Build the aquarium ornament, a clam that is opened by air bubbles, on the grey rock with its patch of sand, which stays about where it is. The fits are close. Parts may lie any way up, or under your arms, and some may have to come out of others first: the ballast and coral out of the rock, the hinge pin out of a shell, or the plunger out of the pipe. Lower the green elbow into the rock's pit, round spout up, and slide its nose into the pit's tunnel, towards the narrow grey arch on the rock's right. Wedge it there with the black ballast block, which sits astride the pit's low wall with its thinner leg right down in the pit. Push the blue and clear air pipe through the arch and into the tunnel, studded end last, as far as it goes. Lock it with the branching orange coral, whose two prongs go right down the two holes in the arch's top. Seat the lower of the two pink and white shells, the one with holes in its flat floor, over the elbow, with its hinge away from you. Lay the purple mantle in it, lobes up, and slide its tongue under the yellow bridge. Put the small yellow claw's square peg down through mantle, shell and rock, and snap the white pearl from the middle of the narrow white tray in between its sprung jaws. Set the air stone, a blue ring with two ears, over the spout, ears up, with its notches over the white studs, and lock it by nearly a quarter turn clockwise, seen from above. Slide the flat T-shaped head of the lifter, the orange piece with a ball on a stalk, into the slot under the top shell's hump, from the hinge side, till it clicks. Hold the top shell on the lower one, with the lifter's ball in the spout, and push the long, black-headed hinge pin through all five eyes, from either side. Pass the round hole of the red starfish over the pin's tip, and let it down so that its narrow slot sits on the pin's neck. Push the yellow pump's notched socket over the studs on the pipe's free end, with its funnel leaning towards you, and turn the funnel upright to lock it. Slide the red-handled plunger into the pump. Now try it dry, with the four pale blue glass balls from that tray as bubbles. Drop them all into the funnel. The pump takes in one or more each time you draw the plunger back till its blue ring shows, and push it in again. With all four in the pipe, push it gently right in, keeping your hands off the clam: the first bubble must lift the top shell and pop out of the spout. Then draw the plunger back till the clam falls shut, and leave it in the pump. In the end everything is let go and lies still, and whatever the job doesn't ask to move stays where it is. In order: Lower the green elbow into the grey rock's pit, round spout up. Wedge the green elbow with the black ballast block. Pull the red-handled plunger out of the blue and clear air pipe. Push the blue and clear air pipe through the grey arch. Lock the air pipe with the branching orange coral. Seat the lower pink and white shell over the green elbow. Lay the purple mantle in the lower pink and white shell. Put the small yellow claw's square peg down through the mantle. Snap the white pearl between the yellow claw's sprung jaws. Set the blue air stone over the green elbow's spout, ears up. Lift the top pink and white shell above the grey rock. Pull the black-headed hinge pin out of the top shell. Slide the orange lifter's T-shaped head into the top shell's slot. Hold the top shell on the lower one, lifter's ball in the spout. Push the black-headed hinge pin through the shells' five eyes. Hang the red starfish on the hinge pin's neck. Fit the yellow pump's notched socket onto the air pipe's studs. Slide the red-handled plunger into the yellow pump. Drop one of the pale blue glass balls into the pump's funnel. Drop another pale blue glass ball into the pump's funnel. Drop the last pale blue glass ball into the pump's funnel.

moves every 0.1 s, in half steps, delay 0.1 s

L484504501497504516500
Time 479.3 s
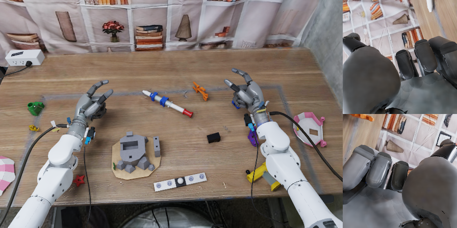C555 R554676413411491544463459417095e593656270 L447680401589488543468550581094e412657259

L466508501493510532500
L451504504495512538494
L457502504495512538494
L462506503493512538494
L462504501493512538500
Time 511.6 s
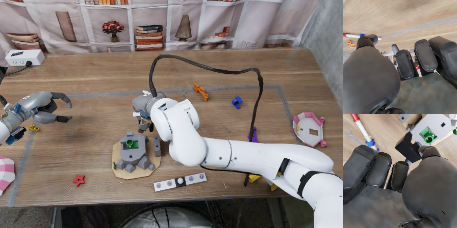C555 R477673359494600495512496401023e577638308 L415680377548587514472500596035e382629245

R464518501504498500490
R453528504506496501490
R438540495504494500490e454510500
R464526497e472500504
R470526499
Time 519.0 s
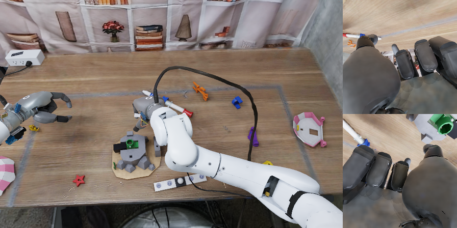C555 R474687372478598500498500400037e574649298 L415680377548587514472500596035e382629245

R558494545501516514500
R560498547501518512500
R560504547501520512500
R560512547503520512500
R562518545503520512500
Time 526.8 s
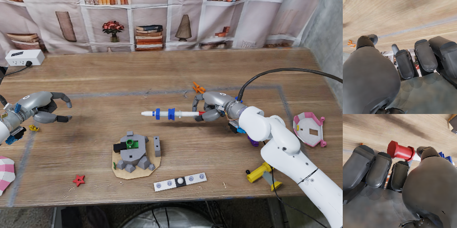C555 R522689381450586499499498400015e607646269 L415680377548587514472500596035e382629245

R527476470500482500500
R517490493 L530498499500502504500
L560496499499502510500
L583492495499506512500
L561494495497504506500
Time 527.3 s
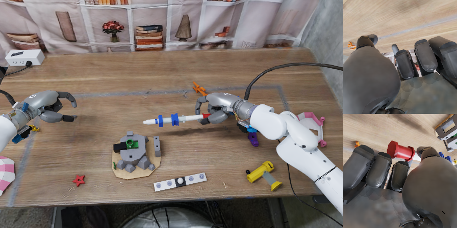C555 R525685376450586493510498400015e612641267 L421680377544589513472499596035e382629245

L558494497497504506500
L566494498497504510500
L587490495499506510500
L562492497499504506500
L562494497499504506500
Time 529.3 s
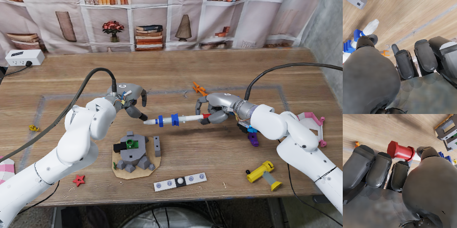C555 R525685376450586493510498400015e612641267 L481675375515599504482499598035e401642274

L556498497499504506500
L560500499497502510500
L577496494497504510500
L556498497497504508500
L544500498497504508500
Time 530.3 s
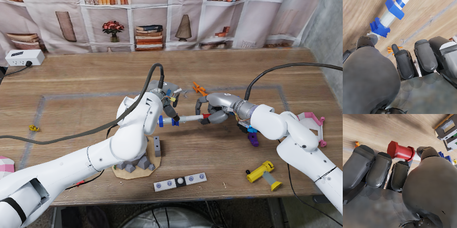C555 R525685376450586493510498400015e612641267 L505673374503600501486500599035e420641292

L516498503
L516500499
L514502499500500504500
L514500499
L510500499
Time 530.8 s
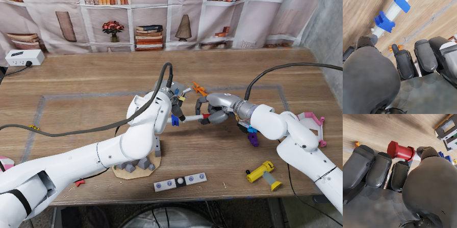C555 R525685376450586493510498400015e612641267 L509673374501600501486499599035e423639296

Le497488510
Le495488508
L498498504
hold
hold
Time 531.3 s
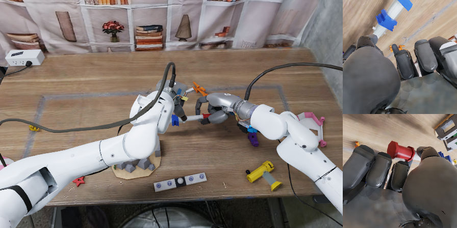C555 R525685376450586493510498400015e612641267 L510673374500600500486500599035e424637297

hold
L498520500492502497500
L498538500486502497500
L492534505488500497500
L496526506494500497500
L498522504
L498524500496500500500
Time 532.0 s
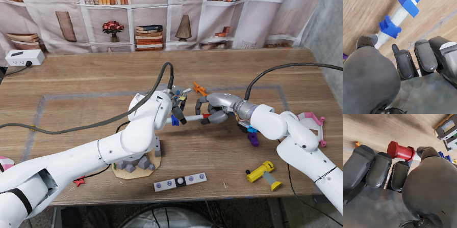C555 R525685376450586493510498400015e612641267 L510680374503600493488507599035e424639296

L498520498
L498516502
L500514500
L500516500
L500516498
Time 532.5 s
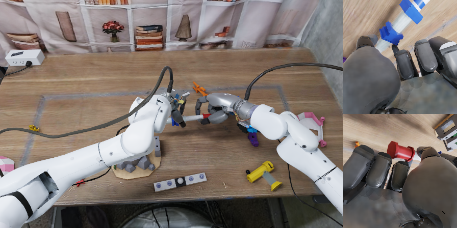C555 R525685376450586493510498400015e612641267 L510684374503600492488508599035e424640295

L500512498
L500506498498500500477
L500502500500500500477
L500502500500500500491
L500500500500500500494
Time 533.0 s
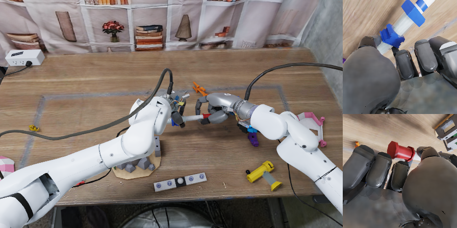C555 R525685376450586493510498400015e612641267 L510685374503600492488508599022e424641294

L500500500500500500494
L500500500500500500494
L500500500500500500504
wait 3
R510500501
R522500502
R536500505
R542500508
R549500508
R553500509
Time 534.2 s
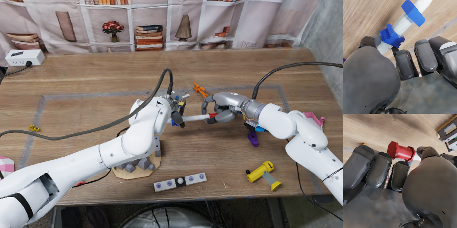C555 R532684376450586493510498401015e614639266 L510685374503600492488508599022e424641294

R557500509
R557500509
R557500509
R557502509
R557502509
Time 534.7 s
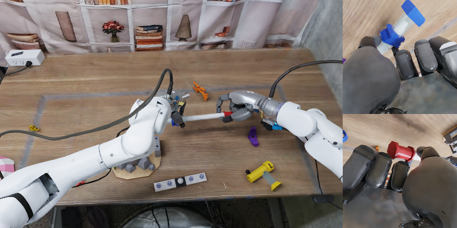C555 R546684378450586493510498401015e617634265 L510685374503600492488508599022e424641294

R557500509
R554500507
R546500506
R536502505
R522502504
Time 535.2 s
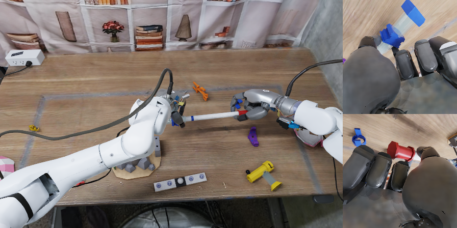C555 R557684379450586493510498401015e619632265 L510685374503600492488508599022e424641294

R518500504
R518498504
R520498506
R518498506
R516496505
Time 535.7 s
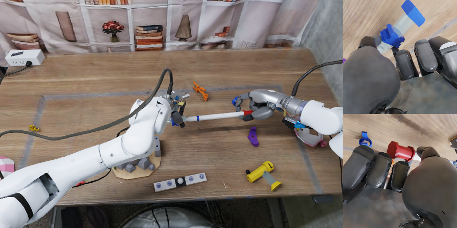C555 R561684380450586493510498401015e619631265 L510685374503600492488508599022e424641294

R516496505
R514496505
R508498503
R504498502
hold
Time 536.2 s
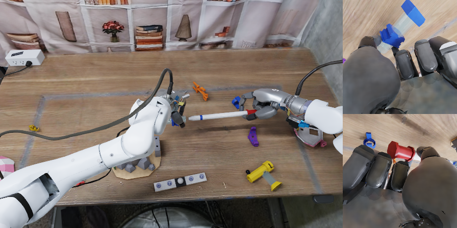C555 R564684380450586493510498401015e619631266 L510685374503600492488508599022e424641294

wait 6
R517482515500502500500
R532462531500504500500
R539454539502506500500
R512468553502510500500 L503488486504498502500
R484484565502512498500 L506478472510498505500
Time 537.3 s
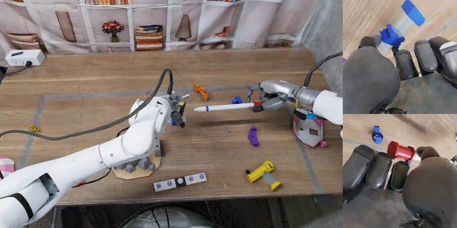C555 R570677388450586496505498400015e619630270 L509685374502600493487507599022e424642294

R477494540500506500500 L512484473506502501500
R462510523500504500500 L510518477504502500500
R450528524500506500500 L502540482506500503500
R430536522500504502500 L504556472504500502500
R455522514 L502540480
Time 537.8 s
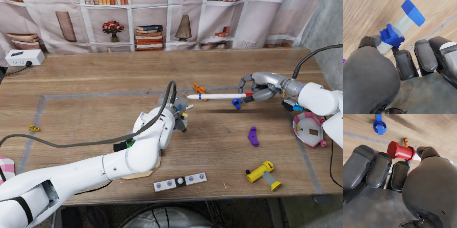C555 R560681396450586499499498400015e614634275 L512688368501600500487500599022e424644291

R457522510500502500500 L501544486
R451532514 L501556492502500502500
R431542510500502500500 L501574486502500502500
R451528506 L501554486
R453526506500502500500 L501550488
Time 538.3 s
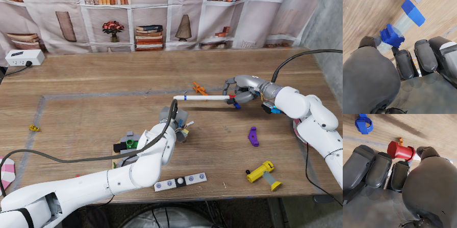C555 R548688399450586500497498400015e608640278 L512700366499600501487499599022e425649286

R447534512 L503556492502500502500
R431542506500502502500 L501572488
R454530502 L501552488
R458532502 L501524494
R451538508500502498500
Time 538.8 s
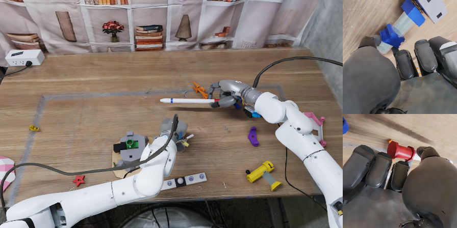C555 R538694401449586502495499400015e603645280 L512711365498600502487498599022e427653282

R438544503500502500500
R454532500
R466526501
R472524504
R468524501
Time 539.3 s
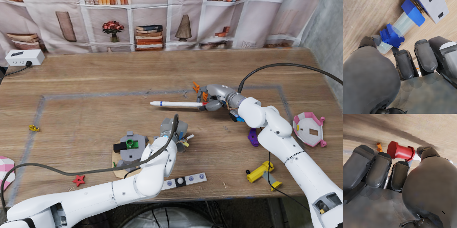C555 R527702402450586503494499400015e596648282 L512711365498600502487498599022e427653282

R474522500498502500500
R480516502
R484512503
R486510501
R486510501
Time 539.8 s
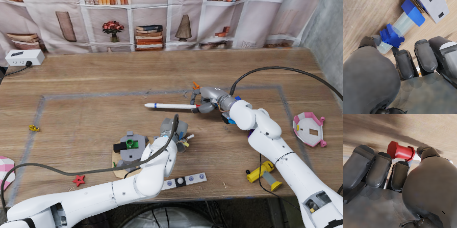C555 R522706402449586502493498400015e593650284 L512711365498600502487498599022e427653282

R486510501
R486510501
R492508501
R496504500
hold
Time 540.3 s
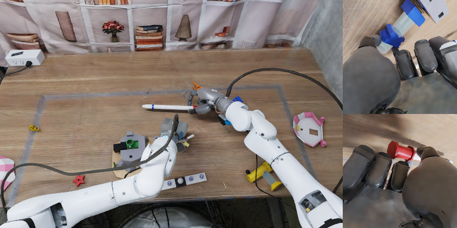C555 R519708403449586502493498400015e591651284 L512711365498600502487498599022e427653282

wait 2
R498510500
R496518500
R496522498
R498518500
R498512500
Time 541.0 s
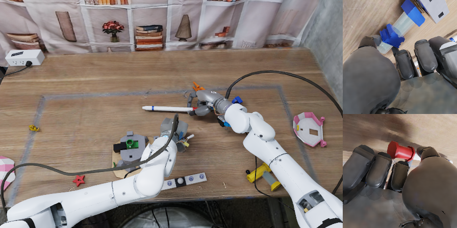C555 R519711403450586502493498400015e590651285 L512711365498600502487498599022e427653282

R498512500
R498514500
R498516500
R498510500
hold
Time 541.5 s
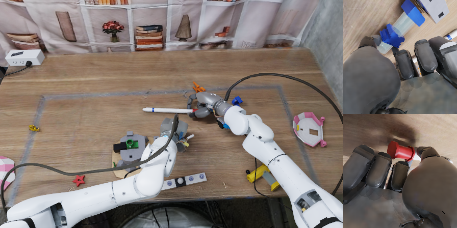C555 R519714403450586502493498400015e589652285 L512711365498600502487498599022e427653282

hold
hold
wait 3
R500500500500500500523
R500500500500500500523
R504488500500500500513
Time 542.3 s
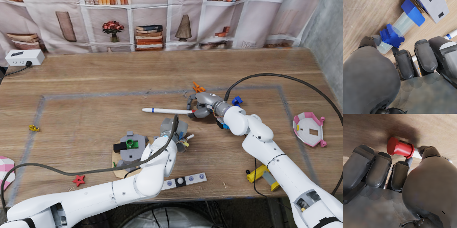C555 R519714403450586502493499400031e589651285 L512711365498600502487498599022e427653282

R508476499
R518458498
R525452492
R533446485
R540444477
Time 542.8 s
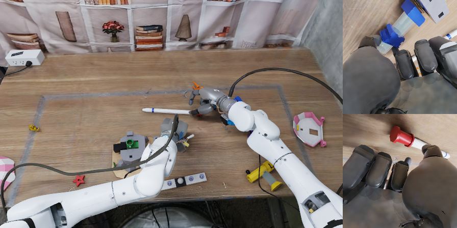C555 R522706402450586502493499400032e593650283 L512711365498600502487498599022e427653282

R536456479
R538458477
R541458471502500500500
R546458474
R528472482
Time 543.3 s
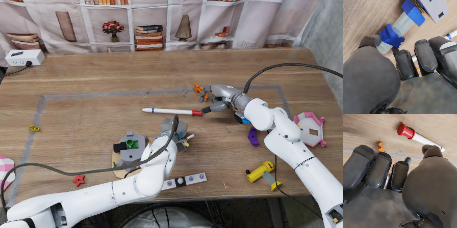C555 R532695396450586503493500400032e603647276 L512711365498600502487498599022e427653282

R523478486
R521480484
R525480486
R519484488
R515486489
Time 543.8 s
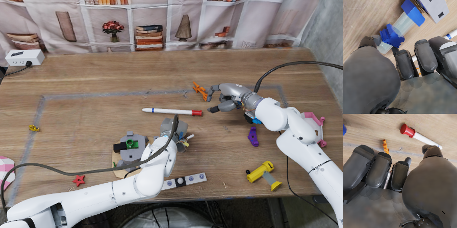C555 R538688392450586504493500400032e608644272 L512711365498600502487498599022e427653282

R513490491
R513490493
R513492493500500498500
R513490491
R511492493
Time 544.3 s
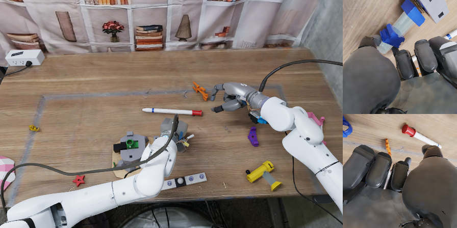C555 R540686391450587504493500400032e610642270 L512711365498600502487498599022e427653282

R506496495
R502500496
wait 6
L494500499
L488500499502500498500
L484498499
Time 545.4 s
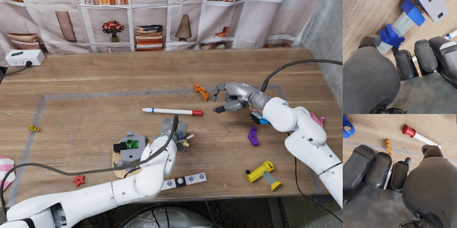C555 R541685390450587504493500400032e611641269 L512711365499600503487497599022e427653281

L486500495
L488500495
L486500497
L490500497
L494500499
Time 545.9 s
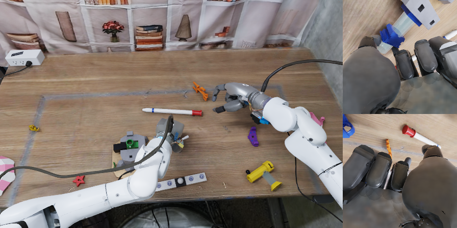C555 R541685390450587504493500400032e611641269 L509711364499600503487497599022e424653280

hold
hold
L482500496
L468500495
L462502495
L466500495
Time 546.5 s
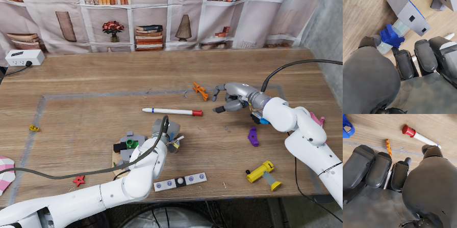C555 R541685390450587504493500400032e611641269 L504711364499600503487497599022e420652278

L478500498
L484500499
L484498495
L486500497
L490500497
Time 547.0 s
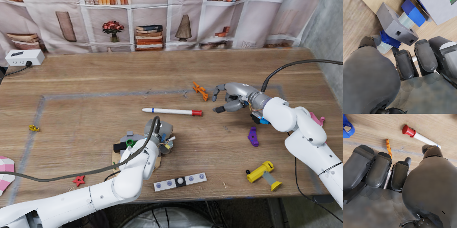C555 R541685390450587504493500400032e611641269 L499711363499600503487497599022e416651276

L490500497
L490500497
L490500497
L488500497
L486500497
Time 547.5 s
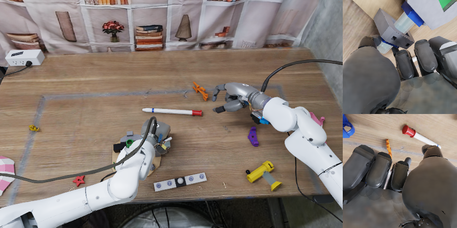C555 R541685390450587504493500400032e611641269 L497711363499600503487497599022e414651275

L484500499
L486500499
L494500499
hold
hold
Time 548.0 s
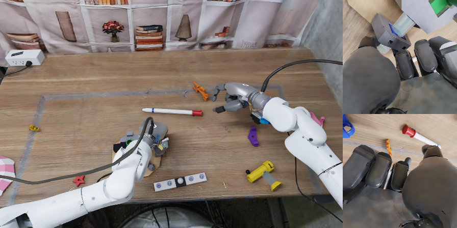C555 R541685390450587504493500400032e611642269 L495711362499600503487497599022e412650274

R499500514503512510500 L498500500500498500521
R500500526506524521500 L498500500500498500521
R498506528506530523500 L500486500500498500512
R497510530504530520500 L502472498
R495512532504532520500 L494450501500500498500
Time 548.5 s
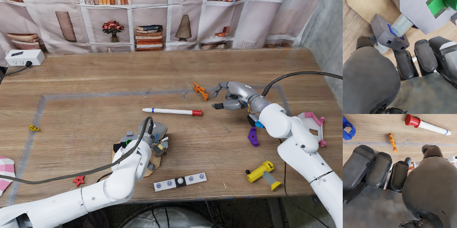C555 R541685395441579516476502403032e606648266 L494710362499600503486497599038e411650274

R495516534502534518500 L482440504500500496500
R493520530501530514500 L463436513503498490500
R490518527501526510500 L452440516503496488500
R494514526501522508500 L450448516503496490500
R494516526501522506500 L450454516505496488500
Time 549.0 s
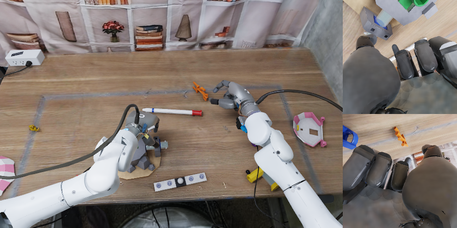C555 R541689403438571534451500413032e594657264 L487697364505600503484498599038e403644273

R495520530502524504500 L442458517505496486500
R491522529499524506500 L432460518503496486500
R492514517498514504500 L455472514503498490500
R494516522498514500500 L452474516505496490500
R497522532500520498500 L447476514503496486500
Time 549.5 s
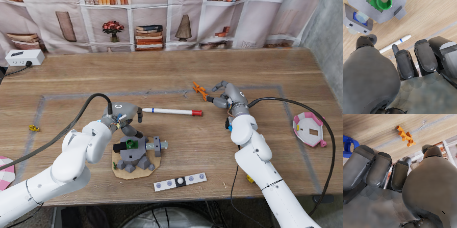C555 R540693409443569545436497423032e584661267 L474688367517598505482498598038e392638265

R489530533498522498500 L426472520505494486500
R492522521498514498500 L448480516505496492500
R494524524498514496500 L446488516503496492500
R497534534499520492500 L443490515501496486500
R489544537499522492500 L416488525503492486500
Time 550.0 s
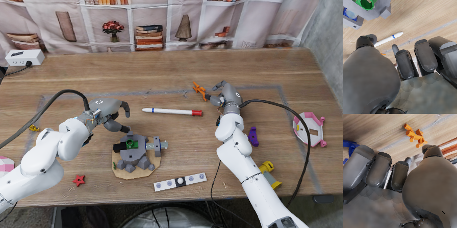C555 R540700416454571553424499435032e573663272 L463683370528596508480498598038e385631257

R490528523498514496500 L442492517503494492500
R497512510 L443498515503496492500
R502500504 L441502513501498486500
R500496502 L420506519501494488500
L443504515501494492500e499502484
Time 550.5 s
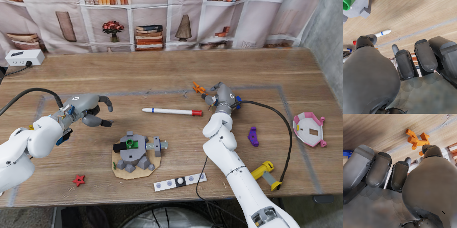C555 R539705420460572556419500442032e565662278 L446681375540591511476499597038e381626251

L455510510501496494500e503512486
L463512509501496492500
L459514511501496494500
L469510507501498494500
L475508506501498494500
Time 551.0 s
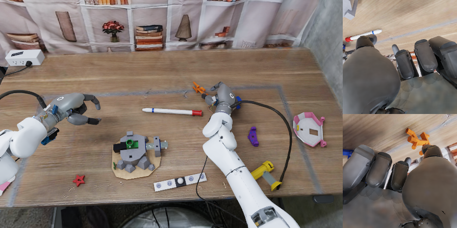C555 R539704420460572556419500442032e565662278 L438683377544589513474499597038e381626249

L480508504
L482508504500498498500e506516495
L484506505500498496500e508518495
L484508505
L482508504500498496500
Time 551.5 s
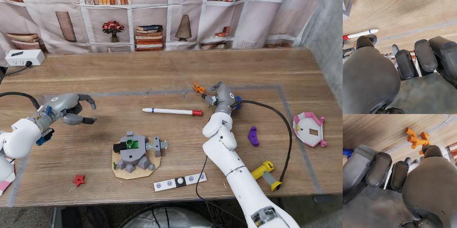C555 R539704420460572556419500442032e565662278 L434684378547587514473499596038e382628248

L490506501
L494504501
L500502500
hold
R493512509
R487522517
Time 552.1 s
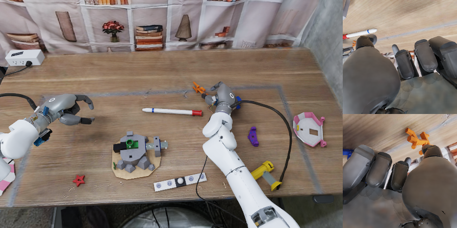C555 R539705421460572557418500442032e564662278 L432685378548586514473499596038e382629248

R487524515
R491522511
R493518509
R491516509
R495512508
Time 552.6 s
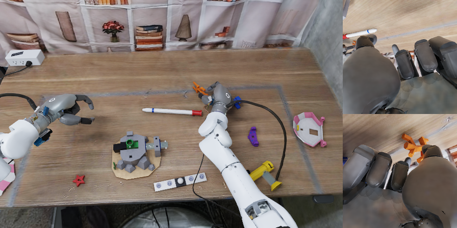C555 R536709424460572557419500442032e561660282 L432685378548586514473500596038e382629248

R496512506
R495514508
R491516507
R496512506
R498506502500498500472
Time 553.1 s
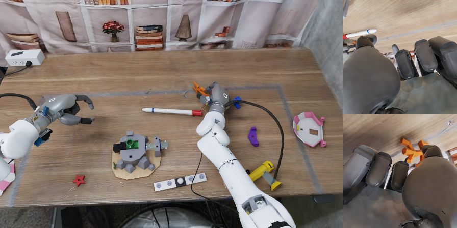C555 R535711426460572556419500442032e559659284 L432685378548586514473500596038e382629248

R500504500500498500472
R500504500500500500492
R502504498
hold
hold
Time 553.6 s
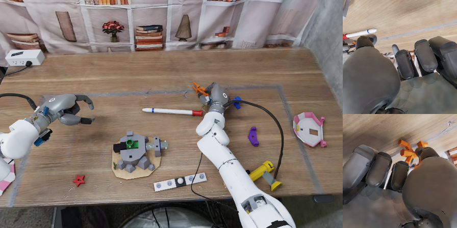C555 R535711426460572557419501442010e560659284 L432685378548586514473500596038e382629248

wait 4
R498480496500496496500
R495460492503492492500
R485446485507484485500
R474450476510478481500
R471462467512474477500
R467468465512470475500
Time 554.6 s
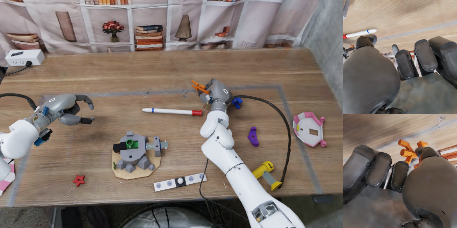C555 R533703422462574555427512433010e567661280 L432685378548586514473500596038e382629248

R467472463512470475500
R467472465512470475500
R465474463512470473500
R467474465512470473500
R465476463510470475500
